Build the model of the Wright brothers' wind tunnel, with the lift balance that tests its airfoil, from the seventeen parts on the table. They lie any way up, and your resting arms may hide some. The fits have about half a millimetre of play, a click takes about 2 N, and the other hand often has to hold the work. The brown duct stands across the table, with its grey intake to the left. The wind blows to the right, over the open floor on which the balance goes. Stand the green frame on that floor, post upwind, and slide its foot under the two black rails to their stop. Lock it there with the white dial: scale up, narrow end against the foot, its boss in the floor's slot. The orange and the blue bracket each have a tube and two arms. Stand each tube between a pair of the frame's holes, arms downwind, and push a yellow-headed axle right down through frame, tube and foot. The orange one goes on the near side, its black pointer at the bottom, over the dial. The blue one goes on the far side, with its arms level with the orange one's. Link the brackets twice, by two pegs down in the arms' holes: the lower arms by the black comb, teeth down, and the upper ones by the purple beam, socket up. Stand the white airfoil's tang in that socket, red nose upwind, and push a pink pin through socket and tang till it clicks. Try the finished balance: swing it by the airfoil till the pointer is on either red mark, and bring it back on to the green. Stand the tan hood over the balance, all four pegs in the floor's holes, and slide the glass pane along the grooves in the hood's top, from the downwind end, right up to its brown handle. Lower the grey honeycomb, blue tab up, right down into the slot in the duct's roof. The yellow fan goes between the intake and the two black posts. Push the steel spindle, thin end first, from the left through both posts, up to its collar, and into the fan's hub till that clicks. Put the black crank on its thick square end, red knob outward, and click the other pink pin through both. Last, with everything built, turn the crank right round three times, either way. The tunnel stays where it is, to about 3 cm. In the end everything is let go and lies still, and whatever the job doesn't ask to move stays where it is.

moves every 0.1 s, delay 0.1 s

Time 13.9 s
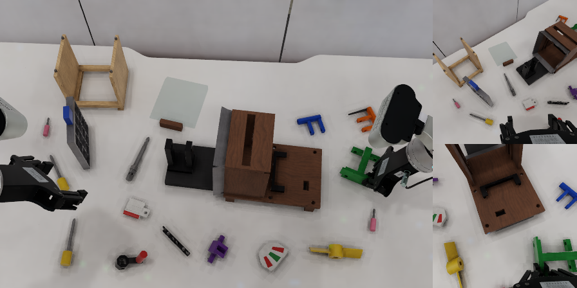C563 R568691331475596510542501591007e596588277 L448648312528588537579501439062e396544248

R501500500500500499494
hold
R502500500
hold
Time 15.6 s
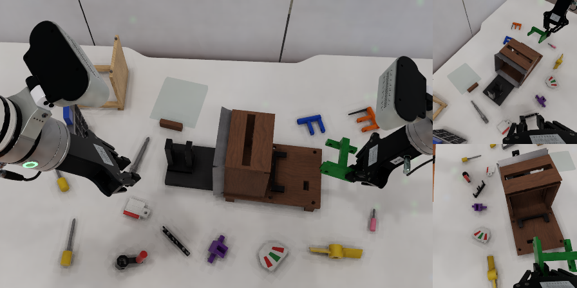C563 R553669325458591499523512597007e601580278 L474639312541590518553493416023e404548264

R475481492499494508494 L529491501498510498500
R470477491499493509494 L536488501498512497500
R480485494500495506494 L524493500499508498500
R480486494500495506494 L524494500499508497500
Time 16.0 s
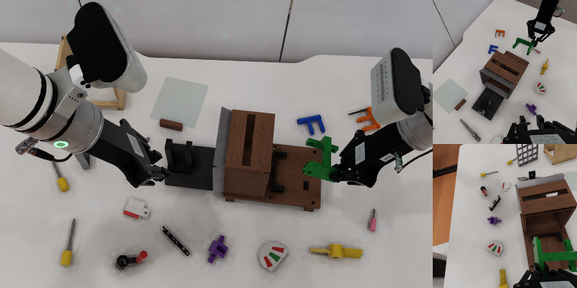C563 R544662321449586494513515598007e600579278 L485636313545589510542489410023e409551271

R473483491500493508494 L529494499498510497500
R467479490500493509494 L536492499498511496500
R478486493499496506494 L525494499499508498500
R480486493499496506494 L524497499499508498500
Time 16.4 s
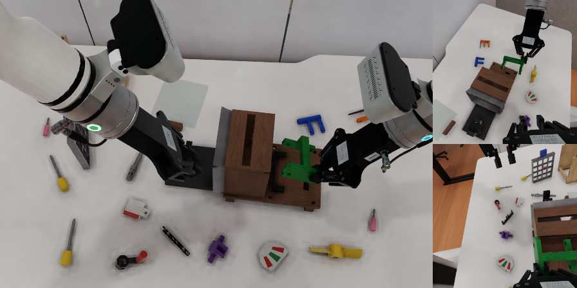C563 R534655318442581489504516599007e599579279 L496634313549587502529486405023e415555278

R478485493500495507494 L526499499499509497500
R477484493500495507494 L527499498499508497500
R481488494500496506494 L522499498499507497500
R486491496500497504494 L515499499499505498500
